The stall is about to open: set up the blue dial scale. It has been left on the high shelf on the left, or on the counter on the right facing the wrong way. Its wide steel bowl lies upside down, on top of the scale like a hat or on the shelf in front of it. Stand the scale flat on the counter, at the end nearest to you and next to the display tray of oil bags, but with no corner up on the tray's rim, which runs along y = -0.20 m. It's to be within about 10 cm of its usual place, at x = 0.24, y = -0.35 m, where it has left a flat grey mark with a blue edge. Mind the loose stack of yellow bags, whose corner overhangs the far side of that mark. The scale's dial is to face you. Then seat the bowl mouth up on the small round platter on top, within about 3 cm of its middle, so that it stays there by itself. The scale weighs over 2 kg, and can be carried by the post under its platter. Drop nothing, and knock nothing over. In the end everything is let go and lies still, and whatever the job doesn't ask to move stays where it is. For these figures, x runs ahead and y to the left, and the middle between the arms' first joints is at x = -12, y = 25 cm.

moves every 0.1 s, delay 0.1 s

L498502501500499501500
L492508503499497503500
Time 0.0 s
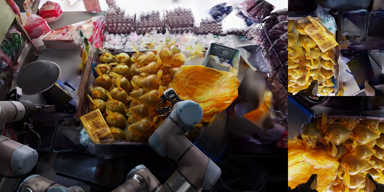C559 R528693344500588548400499501087 L374686347503585552400501504087

L482516507497494507500
L470527511496490511500
L456538514494487516500
L442546515493483521500
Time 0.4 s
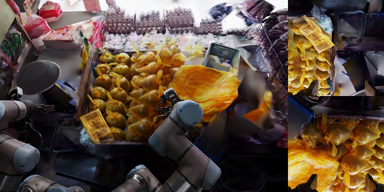C559 R528693344500588548400499501087 L371690349496586551400496499087

L430552514492480526500
L418555512491478531500
L409554508490477536500
L403551504490477540500
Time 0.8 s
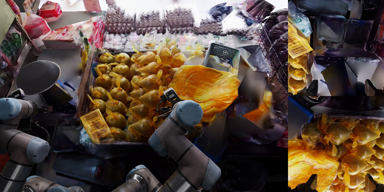C559 R528693344500588548400499501087 L352703352468586540405473483087

L399545500490478544500
L399537497490480548500
L402528495490484550500
L408518495490487552500
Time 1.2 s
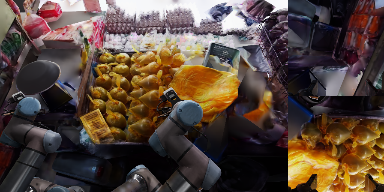C559 R528693344500588548400499501087 L331713352437573526423443472087

L417510496490492553500
L427504499490496553500
L439499503490501552500
L452497508490506550500
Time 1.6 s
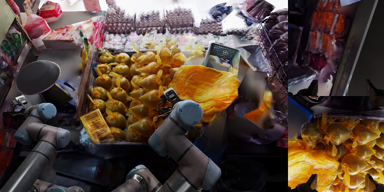C559 R528693344500588548400499501087 L310717350410541513457414473087

L465498513489510547500
L477500518489513543500
L487504521489516539500
L496508523489518535500
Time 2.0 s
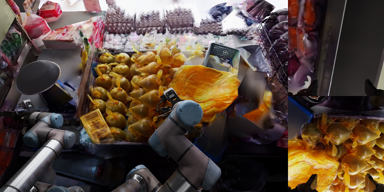C559 R528693344500588548400499501087 L300716352402504517493402484087

L503512523488519531500
L508516523489519526500
L511518521489518522500
L512518518491516517500
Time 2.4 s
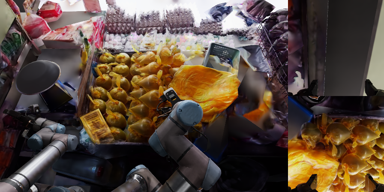C559 R528693344500588548400499501087 L299718358407480532518402493087

L512516514492513513500
L509513510494510509500
L506509506496506506500
L504505503498503503500
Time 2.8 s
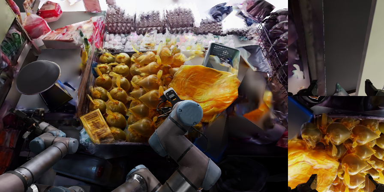C559 R528693344500588548400499501087 L302722362415473544529404497087

L502503502
hold
hold
L501499502501501501500
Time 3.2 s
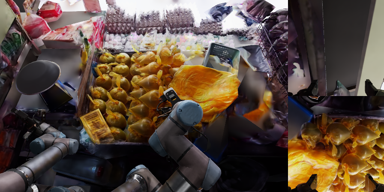C559 R528693344500588548400499501087 L302723362416472546531405498087

L502496505503504501500
L504491511508508503500
L506485516513513504500
L510480522517518506500
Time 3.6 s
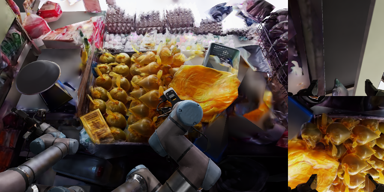C559 R528693344500588548400499501087 L303722364418468548533406493087

L515476526521523507500
L521473529524528508500
L527473529525532508500
L532474527525536509500
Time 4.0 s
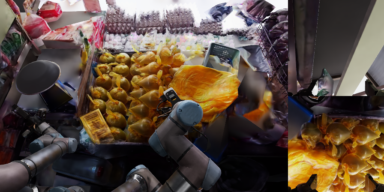C559 R528693344500588548400499501087 L306717369429456555535410474087

L538478524523539509500
L542483520521541509500
L545489515518542509500
L546495510514541509500
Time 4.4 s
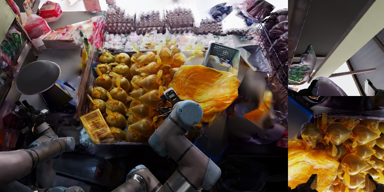C559 R528693344500588548400499501087 L316711377456438565528422444087

L545501506511539508500
L542506502508536508500
L537509500505531507500
L531510498503525506500
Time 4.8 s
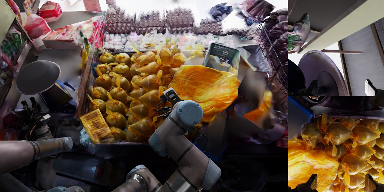C559 R528693344500588548400499501087 L327711378483429569513429430087

L522509498501518504500
L514506499501512502500
L508503499500507501500
L503501500500504500500
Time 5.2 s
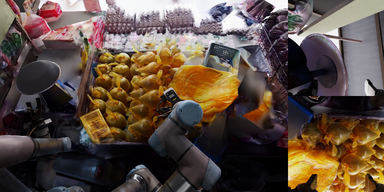C559 R528693344500588548400499501087 L332713378494428570505430429087

hold
hold
hold
hold
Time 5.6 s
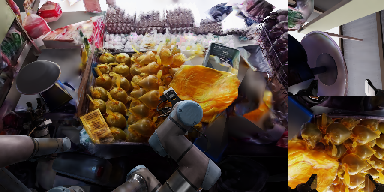C559 R528693344500588548400499501087 L332713378496428570503430428087

hold
hold
hold
L502494501502499500481
L504488501503498499481
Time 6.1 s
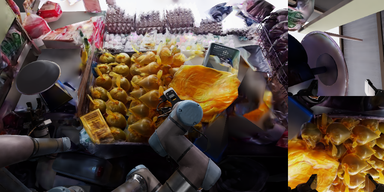C559 R528693344500588548400499501087 L332714378496429570503430429087

L505487502504498499481
L506483502504499499490
L506481503505499499475
L505483503504499499483
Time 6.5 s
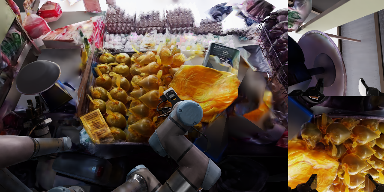C559 R528693344500588548400499501087 L333711379495427568504432427068

L504482506503499499479
L503482509502499499479
L502485508501500500491
L502484510
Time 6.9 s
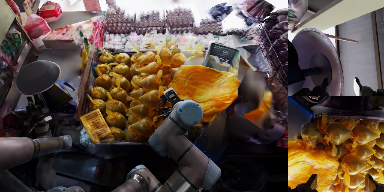C559 R528693344500588548400499501087 L334707380493425566504434425050

L501484512
L501486511
L501485512
L500484513
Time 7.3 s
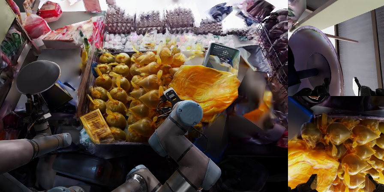C559 R528693344500588548400499501087 L333703383494425566504434425048

L501486511
L501490508501500500460
L501493505501500500460
L501496502501500500460
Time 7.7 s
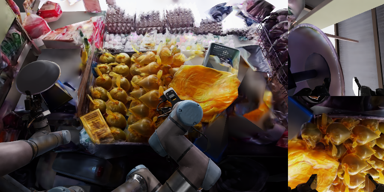C559 R528693344500588548400499501087 L333700385494425566504434425048

L501498501
L501499500500500500463
L501499500500500500478
L501499500500500500491
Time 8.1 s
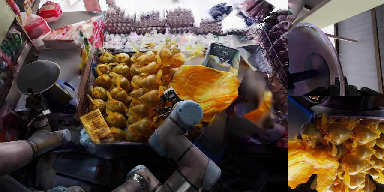C559 R528693344500588548400499501087 L333700386494425565504434425008

L500500500500500500491
L500500500500500500492
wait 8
L500495500
L500489499
L500483499
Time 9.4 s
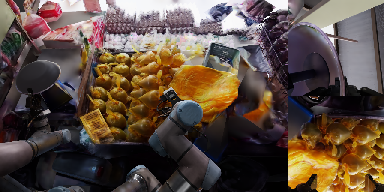C559 R528693344500588548400499501087 L334699386494425565504434425008

L500477498
L500474498
L500477498
L500477498
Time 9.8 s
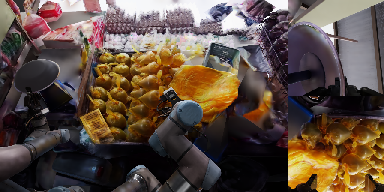C559 R528693344500588548400499501087 L334694385494425566504434425008

L500476498
L500475498
L499474498
L499473498
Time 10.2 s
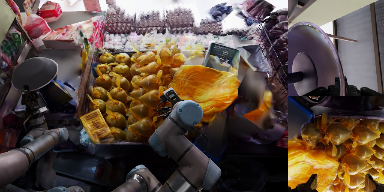C559 R528693344500588548400499501087 L334689385494425566504434425008

L499476498
L500476498
L500476498
L500475498
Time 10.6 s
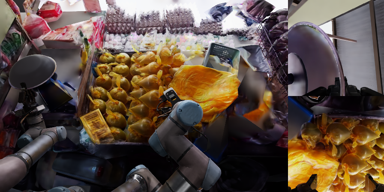C559 R528693344500588548400499501087 L333684385494425566504434425008

L500474498
L500473498
L500476498
L500482499
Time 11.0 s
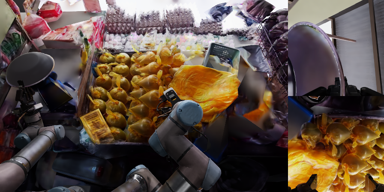C559 R528693344500588548400499501087 L334679385494425566504434425008

L500488499
L500492499
L500495499
L500496499
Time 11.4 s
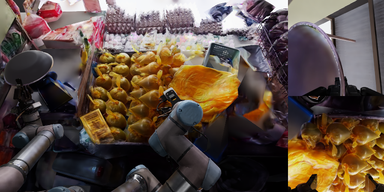C559 R528693344500588548400499501087 L334676385494425566504434425008

L500497499
hold
hold
hold
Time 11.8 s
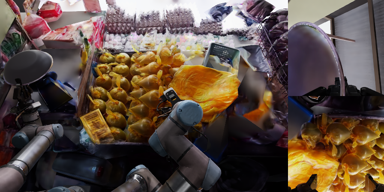C559 R528693344500588548400499501087 L334675384494424565504435425008

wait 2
L500499500500500499492
L500494500501501495492
L500485498503502490492
L500476497506504483492
L500468495508506477492
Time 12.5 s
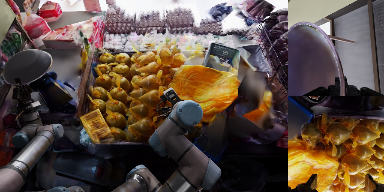C559 R528693344500588548400499501087 L333674384491424564501435424008

L499462492511508470492
L499460489512509464492
L498461486514511459492
L497465484514512456492
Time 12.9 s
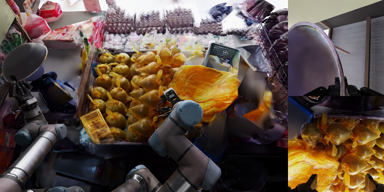C559 R528693344500588548400499501087 L333665382477422558483444419008

L497472482515514453492
L497480481515514451492
L498489481514514451492
L499498481513514452492
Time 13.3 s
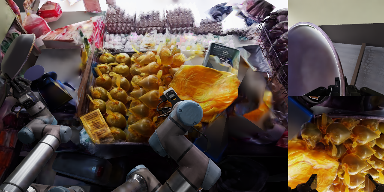C559 R528693344500588548400499501087 L332657378454428552457467416008

L501505482512513454492
L502511484510512458492
L504513486509510463492
L504514489507508470492
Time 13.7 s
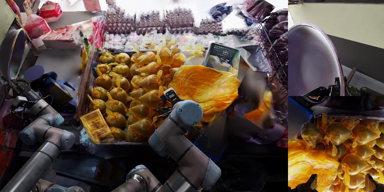C559 R528693344500588548400499501087 L332657374435443550441497419008

L504512492505506478492
L503508496503504486492
L502505498501503492492
L502503499500501496492
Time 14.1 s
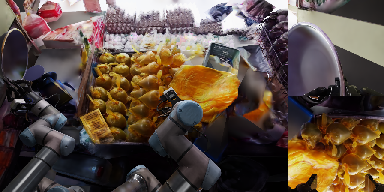C559 R528693344500588548400499501087 L333660371427455551438514423008

L501501500
hold
L500500500500500498492
L498499500501500495492
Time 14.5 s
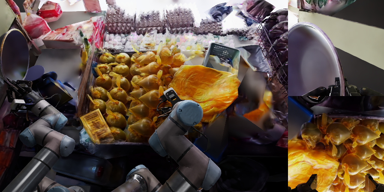C559 R528693344500588548400499501087 L333661371426457552438515423008

L496498500503501489492
L493497499505501482492
L491497497508501475492
L490498495510500468492
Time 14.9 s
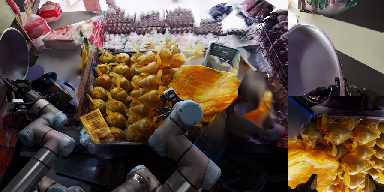C559 R528693344500588548400499501087 L332660371423462551439522424008

L491499491511500461492
L494502488513499455492
L499504483514498450492
L505506478514496446492
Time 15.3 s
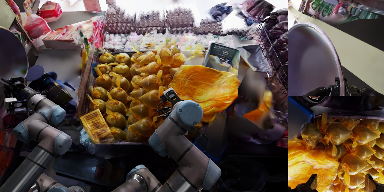C559 R528693344500588548400499501087 L330660369414482548449547428008

L512508473514495444492
L521510467514493442492
L528510462513492442492
L535510456511490442492
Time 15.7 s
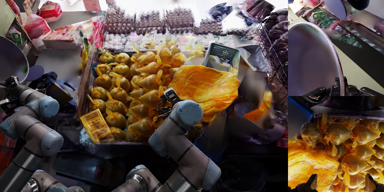C559 R528693344500588548400499501087 L332662363412517545480573435008

L541508452509489443492
L545505449507489446492
L547502447505488449492
L546500447503489454492
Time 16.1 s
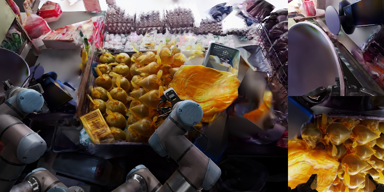C559 R528693344500588548400499501087 L343664351428555541527578443008

L543498449501489459492
L538496454500491465492
L531496462499492473492
L523496472499494480492
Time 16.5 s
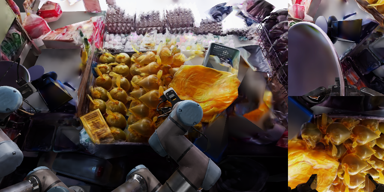C559 R528693344500588548400499501087 L354663340447576537556565448008

L514497482499496488492
L508498490499498493492
L503499495499499497492
L501500498
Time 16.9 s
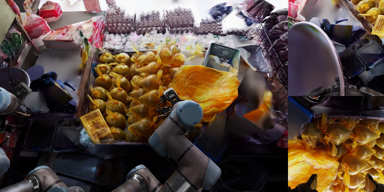C559 R528693344500588548400499501087 L358663336454581535564558450008

hold
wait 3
R499498504501499500500
R496493516502496501500
R490486534505491501500
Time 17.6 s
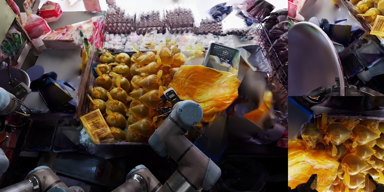C559 R528693344499588548400499500087 L358663335454582535564558450008

R482477557508484502500
R470469581511478503500
R454464603514471505500
R433462623516466506500
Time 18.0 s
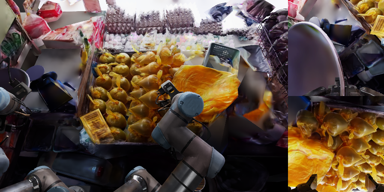C559 R524688356492585552401497489087 L358663335454582535564558450008

R442471600513472505500
R422474609514469507500
R439482579510477505500
R413484593512471507500
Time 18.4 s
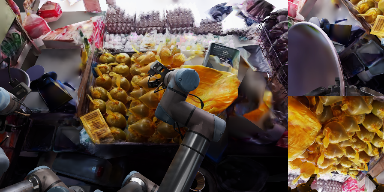C559 R509680381474578557407495464087 L358663335454582535564558450008

R383488603514466509500
R399491584512471508500
R368497590514466510500
R397500563510474508500
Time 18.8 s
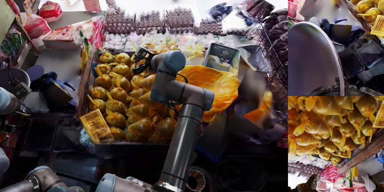C559 R486677403455569556419494442087 L358663335454582535564558450008

R365507566511469510500
R395507547508476508500
R360515547510470510500
R391513532507477508500
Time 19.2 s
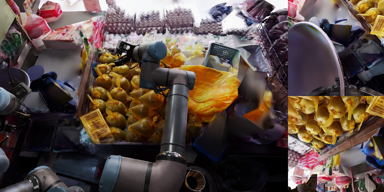C559 R457678418437561549435494424087 L358663335454582535564558450008

R357522528509471510500
R389518518507478508500
R359527511508472510500
R391522505506479508500
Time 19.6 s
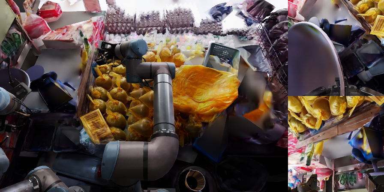C559 R427682424424553537453495412087 L358663335454582535564558450008

R366531496506474510500
R397525494504480507500
R378533483505476509500
R370538473505475509500
